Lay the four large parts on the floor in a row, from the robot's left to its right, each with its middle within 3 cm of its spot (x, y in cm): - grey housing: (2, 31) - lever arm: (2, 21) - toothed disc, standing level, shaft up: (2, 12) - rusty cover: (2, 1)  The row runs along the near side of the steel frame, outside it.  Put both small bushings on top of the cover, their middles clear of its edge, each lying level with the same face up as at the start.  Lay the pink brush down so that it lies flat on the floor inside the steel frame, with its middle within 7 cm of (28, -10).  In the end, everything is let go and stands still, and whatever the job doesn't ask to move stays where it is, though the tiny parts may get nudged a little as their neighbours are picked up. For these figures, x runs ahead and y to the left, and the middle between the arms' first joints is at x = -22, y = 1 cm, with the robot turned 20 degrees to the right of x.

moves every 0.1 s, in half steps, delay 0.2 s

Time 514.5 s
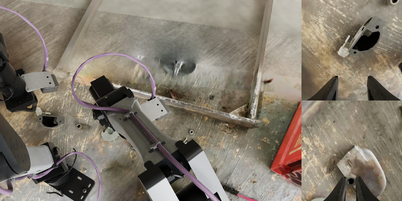C565 R493686311529594517549501413011 L415670325501600499546498411032

R499504491502510492490
R508500498502506492490
R513502502502504492490
R513508502502502492490
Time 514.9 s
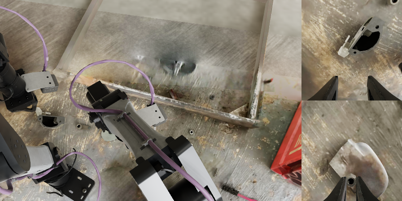C565 R492689310530594515544500410011 L415670325501600499546498411032

R513510499502502492490
R518512499502502492490
R518512499501502490490
R518508499499502491490
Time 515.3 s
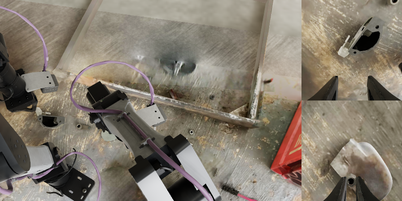C565 R492691310530594515544501410011 L415670325501600499546498411032

R515502498499502491490
R517498497499502491490
R516496495499502491490
R516496495499502491490
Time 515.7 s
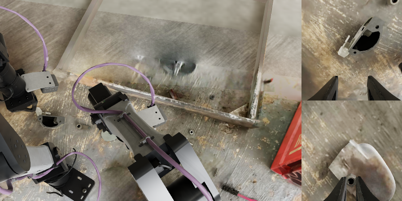C565 R492692311530594516543501410011 L415670325501600499546498411032

R516496495499502491490
R516496495499502491490
R516496495499502491490
R516496495499500491490
R513496495499500491490
R510498494
R508498493
R506500494
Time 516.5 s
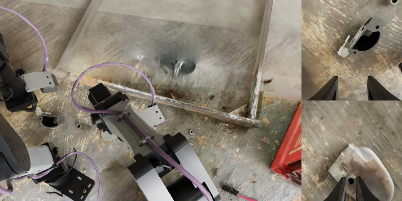C565 R493692311532593516543501410011 L415670325501600499546498411032

R505500492
R503500493
R503500493
R503500493
R503500493
R503500493
R503500493
R501500495
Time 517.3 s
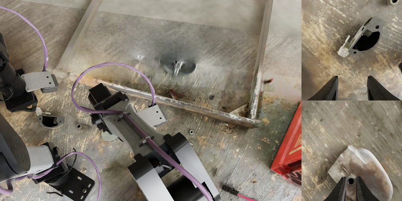C565 R494692311533593516543500410011 L415670325501600499546498411032

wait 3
R499504498
R500506500
R500506500500500500514
R498506501501500502512
R497504502501500502510
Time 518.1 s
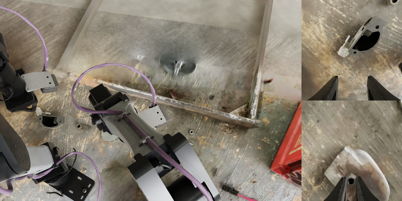C565 R494692310534593515543499410012 L415670325501600499546498411032

R496502505
R494500506
R494500506
R493478509500500504500
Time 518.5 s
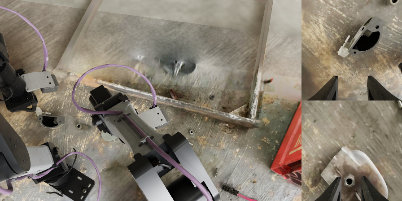C565 R495693309535593514543498410022 L415670325501600499546498411032

R494456513
R513442513497494511500
R533436515495490519500
R559444509491488524500
R567450506490484527500
R563466504489480528500
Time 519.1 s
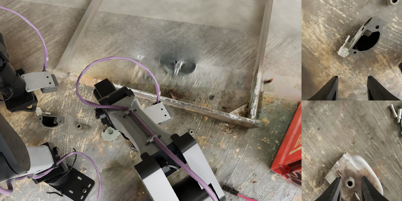C565 R501687311532594512543497410022 L415670325501600499546498411032

R557478505490476530500
R553484510491474531500
R553484515494474532500
R552488517496474533500
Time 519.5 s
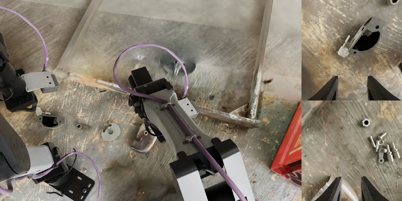C565 R515685310523597503547492412022 L415670325501600499546498411032

R548490518498474532500
R525488515502476527500
R513498518506478525500
R503508517504480523500
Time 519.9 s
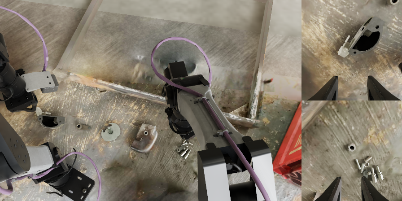C565 R527686310512599497552491415022 L415670325501600499546498411032

R503514517504482523500
R504512519505486520500
R501518518505488516500
R495520515505490513500
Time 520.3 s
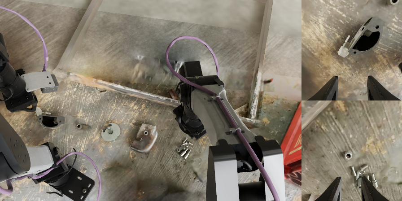C565 R530688310505600497558494419022 L415670325501600499546498411032

R493520516506492510500
R493518516508494509500
R497516518508496509500
R497516518508496509500
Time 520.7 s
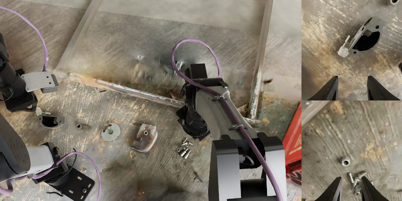C565 R530692310504600496560495420022 L415670325500600499546498411032

R497514518508496509500
R494508517507496508500
R492502519507496508500
R492500519507496508500
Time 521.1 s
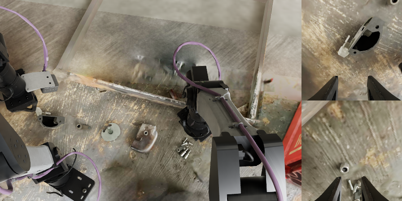C565 R531694310503600496560495420022 L415670325501600499546498411032

R492498519507496508500
R492498519507496508500
R492496519509498507500
R492496519509498507500
R492496519509498507500
R491496517507498508500
R491496517507498508500
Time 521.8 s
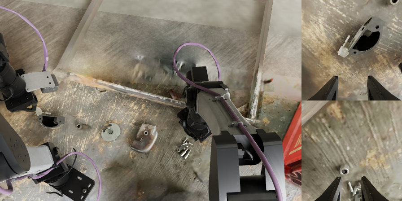C565 R531694310503600496560495421022 L415670325501600499546498411032

R492496514507498508500
R494496513506498506500
R494496513506498506500
R496496512506498506500
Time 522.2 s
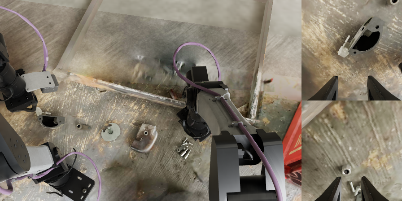C565 R531694311502600497560496420022 L415670325501600499546498411032

R495496510506498506500
R495496510506498506500
R495496510504498507500
R495496510504498507500
R495494510506498506500
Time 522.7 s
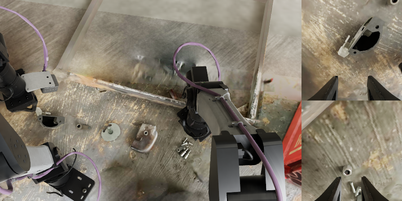C565 R531695311502600497561497420022 L415670325501600499546498411032

R495494510506498506500
R495494510505496504500
R495494510505496504500
R495494510505498504500
R495494510505498504500
R495494510505498504500
R495502510505498504500
R495508508505498504500
R495510508505498504500
R495514508503498505500
R495516510503498505500
R495516510505498504500
R496516509505498504500
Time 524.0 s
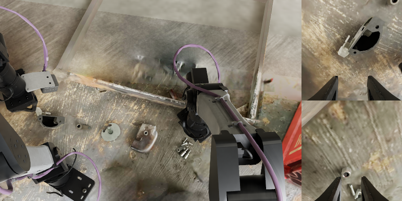C565 R531696311502600497561497420022 L415670325500600499546498411032

R496510509505498504500
R495510508503498505500
R495506508503498505500
R496504509503498505500
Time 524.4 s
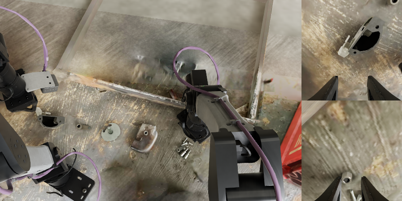C565 R531698311502600498561497420022 L415670325500600499546498411032

R496502509503498505500
R495502508503498505500
R496502509503498505500
R496500509503498505500
R496500509503498505500
R496500509505498504500
R496500509505498504500
R496500509503498505500
R496498509503498505500
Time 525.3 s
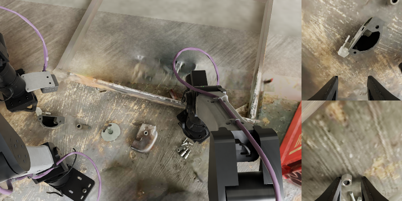C565 R531699311502600498561497420022 L415670325500600499546498411032

R496498509503498505500
R496498509503498505500
R496498509503498505500
R496498509503498505500
R496498509505498504500
R496498509
R495498508
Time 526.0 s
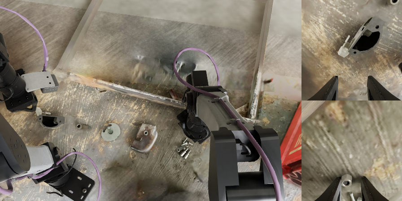C565 R531699311501600498561498421022 L415670325500600499546498411032

R496498505
R498498504
hold
hold
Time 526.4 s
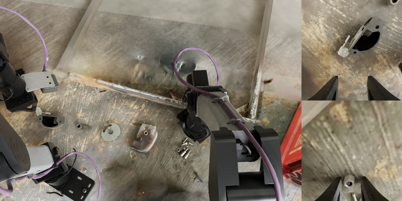C565 R531699311500600499561499421022 L415670325500600499546498411032

hold
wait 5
R499498498500500500478
R499498498500500500478
R499498498500500500490
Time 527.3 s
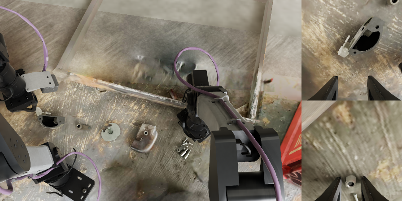C565 R530699312500600499561500421010 L415670325500600499546498411032

R499500498500500500490
R499500498500500500490
R499476503
R497454507500498500490
R489432504500494500490
R477412504503492501490
R459414494503490501490
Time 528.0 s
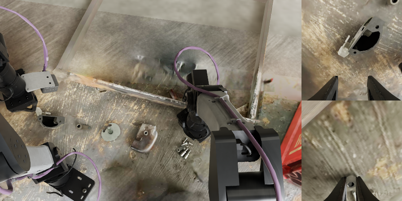C565 R530697312500600498561498421010 L415670325500600499546498411032

R441424484500488500490
R426446477498488501490
R423460474498490501490
R422470475500494500490
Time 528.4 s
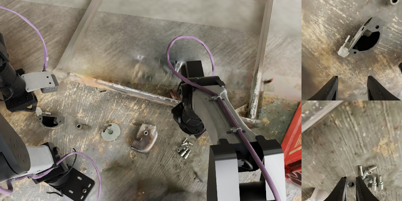C565 R523687311500600499567499426010 L415670325500600499546498411032

R424474478503496501490
R424478478503498501490
R426482477503498501490
R425486475502498499490
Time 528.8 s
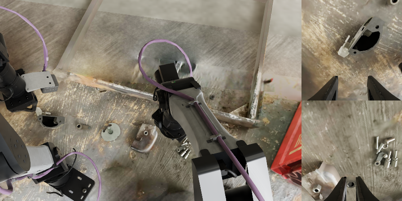C565 R510686307500600498573499431010 L415670325500600499546498411032

R427488476502498499490
R449488484
R462498490503502501490
R466506495503502501490
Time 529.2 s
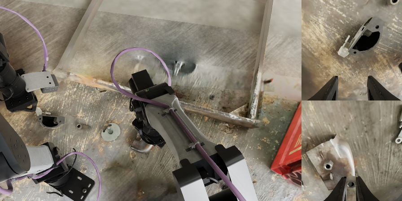C565 R498686303500600498576499435010 L415670325500600499546498411032

R465512496
R469514495502500499490
R484522496
R497526499
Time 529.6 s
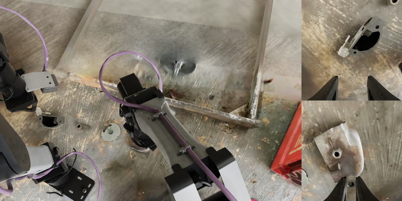C565 R494686302499600500577501436010 L415670325500600499546498411032

R505528501
R505526501
R507526503
R507526503
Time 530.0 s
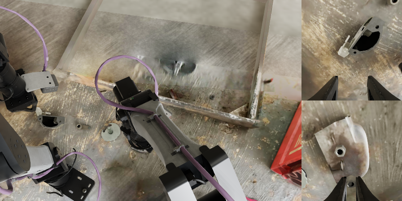C565 R493689302499600500577501437010 L415670325500600499546498411032

R508524505
R507518503
R507512503
R505508501
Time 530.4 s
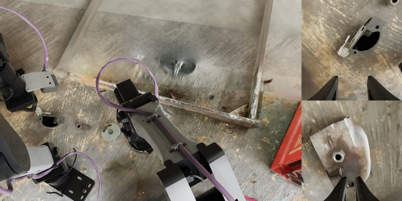C565 R493691302499600500577501436010 L415670325500600499546498411032

R507508500
R507508500
R507508500
R506508499
R507508500
R507508500
R507508500
R506508499
R507508500
R506508499
R506506499
R504506500
R504506500
R504506500
R504506500
R504506500
R504506500
R504502500
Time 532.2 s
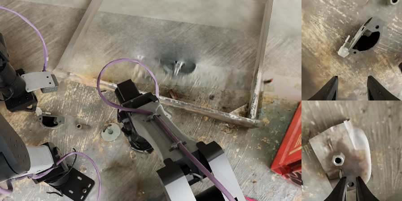C565 R493692302499600500577500436010 L415670325500600499546498411032

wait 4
R503504501
R503506501
R501506502500502500514
R501504502500502500509
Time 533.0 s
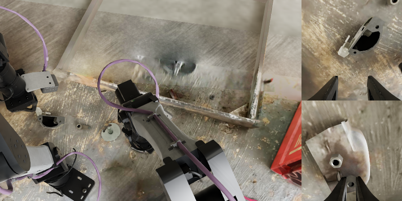C565 R494692302500600500577500436010 L415670325500600499546498411032

R501504502500502500507
hold
hold
hold
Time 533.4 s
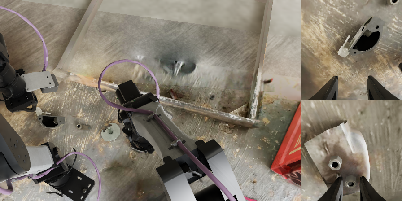C565 R494693302500600500577500436019 L415670325500600499546498411032

hold
R498476504
R497452507
R516442495500514500500
R536438486503526501500
R559450467505540501500
R572460457505546501500
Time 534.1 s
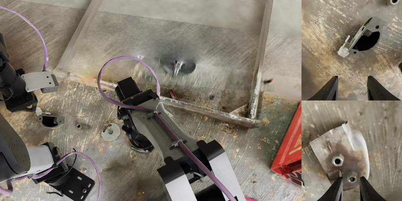C565 R495689302500600499573499432019 L415670325500600499546498411032

R574472456505550501500
R569480463508550502500
R568484469511550503500
R568484469513550502500
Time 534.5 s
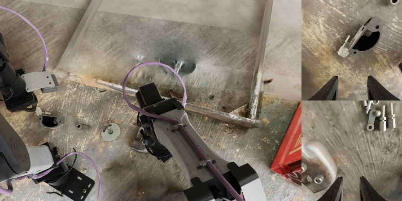C565 R508686294501600498554498416019 L415670325500600499546498411032

R568484473513550502500
R568486473513550502500
R570486472513550502500
R569488470512548500500
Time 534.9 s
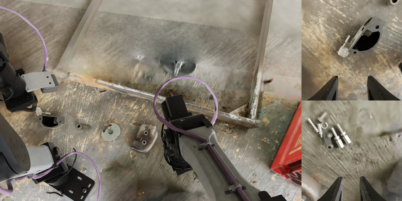C565 R520686287500600500530500405019 L415670325500600499546498411032

R569488468512548500500
R569490468512548500500
R571490467510548501500
R570490469510546501500
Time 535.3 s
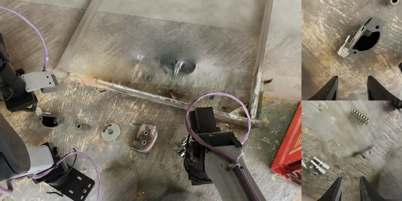C565 R532687280501600503503503400019 L415670325500600499546498411032

R570492469509546499500
R565494468509542499500
R543494479509528499500
R537496485509524499500
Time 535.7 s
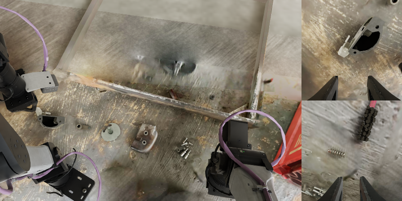C565 R545687274502600504475505403019 L415670325500600499546498411032

R535498488509522499500
R537500487507524500500
R529498490507518500500
R516502500507510500500
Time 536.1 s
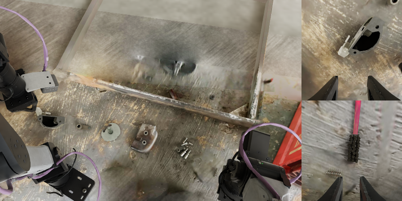C565 R551688270502600505461505408019 L415670325500600499546498411032

R508506505506502499500
R502510508506498499500
R502512508506498499500
R503514505
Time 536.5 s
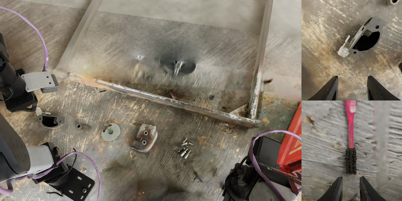C565 R553690269503600506457506410019 L415670325500600499546498411032

R504514507
R504508507
R502502508
R502498508504496500500
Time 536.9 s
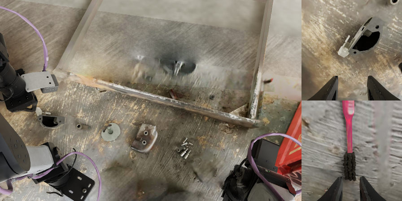C565 R554693268503600506456506410019 L415670325500600499546498411032

R500496507
R499496505
R499496505
R499496505
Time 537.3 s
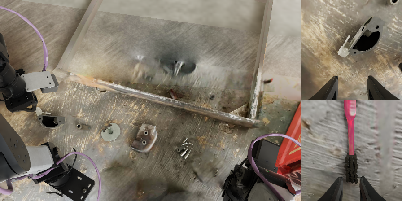C565 R554693269503600506456507411019 L415670325500600499546498411032

R499496505
R499496505
R499496505
R499496505
R499496505
R499496505
R499496503
R500496504
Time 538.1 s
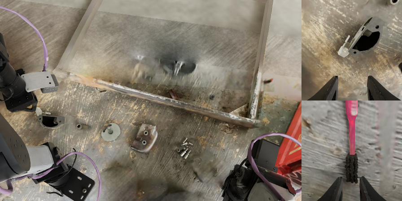C565 R554693269503600507457507410019 L415670325500600499546498411032

R499496503
R499496503
R500496504
R502496503
R502496503
R501496502
R501496502
R501496502
R502496503
R501496502
R501496502
R501508502
R501516502
R503518501
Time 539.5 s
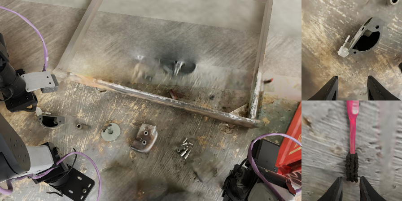C565 R554693269503600507458508410019 L415670325500600499546498411032

R501522497
R501522497
R500522496
R500522496
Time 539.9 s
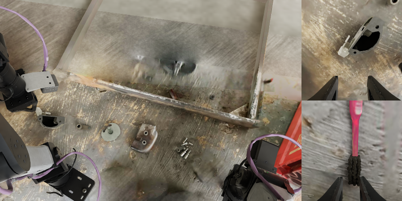C565 R554695270503600508458509410019 L415670325500600499546498411032

R500522496
R501520497
R501516497
R501512497
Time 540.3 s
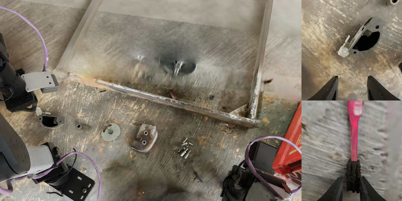C565 R554697269503600508458509410019 L415670325500600499546498411032

R500510496
R499508494
R498508492
R498508492
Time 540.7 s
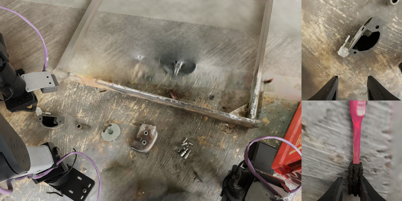C565 R555698270504600509458510410019 L415670325500600499546498411032

R498508492
R498508492
R498508492
R498508492
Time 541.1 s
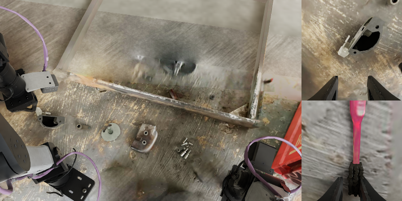C565 R555698270504600509458510410019 L415670325500600499546498411032

R498508492
R498506492
R498506492
R498498492
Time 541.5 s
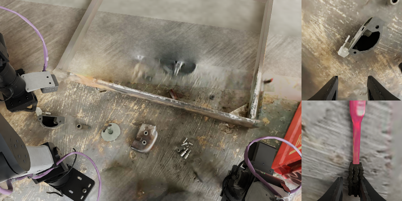C565 R555698270504600509458510410019 L415670325500600499546498411032

R498488492
R498484492497502502507
R498480492497502502507
R500486496
R502492503
R503498505
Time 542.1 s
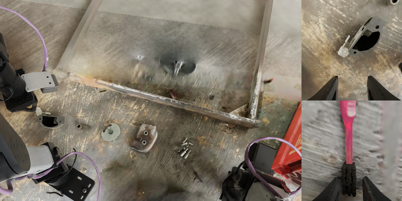C565 R554698268502600506457507410025 L415670325500600499546498411032

R503502505
R503506505
R502510503
R501506502
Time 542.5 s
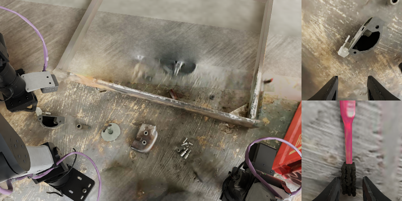C565 R554698268503600507457508410025 L415670325500600499546498411032

R502502503
hold
hold
R502498503
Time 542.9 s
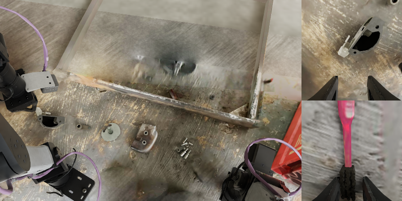C565 R554699268502600507457507410025 L415670325500600499546498411032

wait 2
R502498503
R502502503
R502508503
R502508503502500499474
R501506502502500499474
R504506507503500498490
R504506507503500498491
R504506507503500498491
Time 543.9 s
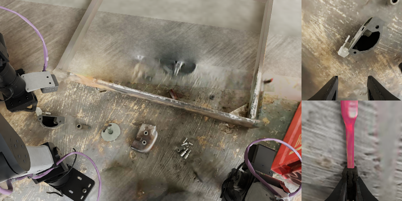C565 R554699267502600505457506410009 L415670325500600499546498411032

R504506507
R505480513
R508454516505498497491
R504426523508494498491
R499404529508490498491
R482404532506488499491
